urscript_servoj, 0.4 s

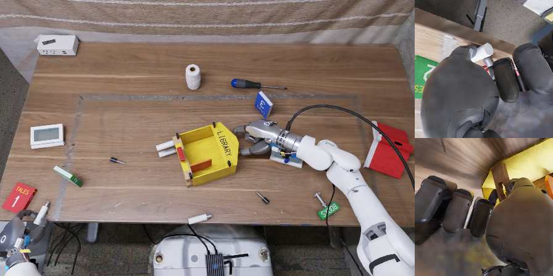R joints -29 -37 -39 -60 -22 42 14, 545 -75 43, -20 67 -71, -96 -28 0, 20, tips -34 -151 231, -31 -177 232, -14 -149 134, 6 -152 126, 27 -156 120. L joints 105 21 -25 -117 25 26 4, 319 552 12, 48 -15 -86, 32 95 1, 16, tips -37 154 229, -39 176 229, -9 137 133, 10 139 129, 36 142 125. Camera 108 25 1037, 43 -1 -90, -1 -100 0
servoj([-0.5055, -0.6524, -0.6771, -1.0396, -0.3910, 0.7379, 0.2420]) # right
rq_move(202) # right
set_thumb([-0.034, -0.151, 0.231]) # right
set_index([-0.031, -0.177, 0.232]) # right
set_middle([-0.014, -0.149, 0.134]) # right
set_ring([0.006, -0.152, 0.126]) # right
set_little([0.027, -0.156, 0.120]) # right
servoj([1.8239, 0.3733, -0.4429, -2.0343, 0.4444, 0.4497, 0.0623]) # left
rq_move(213) # left
set_thumb([-0.037, 0.154, 0.229]) # left
set_index([-0.039, 0.176, 0.229]) # left
set_middle([-0.009, 0.137, 0.133]) # left
set_ring([0.010, 0.139, 0.129]) # left
set_little([0.036, 0.142, 0.125]) # left

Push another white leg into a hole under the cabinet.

rq_move(255) # right
set_index([-0.030, -0.176, 0.231]) # right
servoj([1.8712, 0.3874, -0.4516, -2.1450, 0.4534, 0.4807, 0.0158]) # left
rq_move(255) # left
set_middle([-0.009, 0.137, 0.132]) # left
